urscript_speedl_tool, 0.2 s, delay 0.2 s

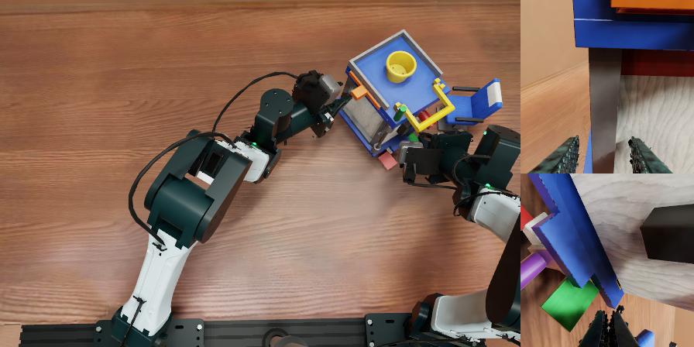R 335 826 361, -25 60 76, 1 -78 62, 0. L 165 782 442, 84 8 54, 54 -1 -84, 28. Camera 899, 0 95 33, 100 0 0

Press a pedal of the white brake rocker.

speedl(in_tool([0.000, 0.000, 0.000, 0.00, 0.00, 0.00]), a=5) # right
rq_move(255) # right
speedl(in_tool([0.000, 0.000, 0.000, 0.00, 0.00, 0.00]), a=5) # left
rq_move(190) # left
